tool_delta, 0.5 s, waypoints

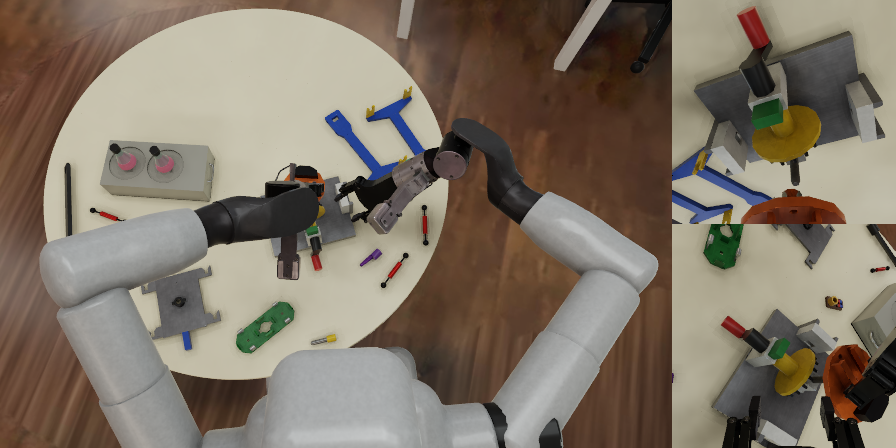R 13 991 387, -72 69 -12, -61 -54 58, 51. L -87 996 435, 4 86 50, -100 1 7, 40. Camera 1176, -2 94 33, 100 2 0

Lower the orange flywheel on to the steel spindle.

R500500500500500500501 L498504500500501500460
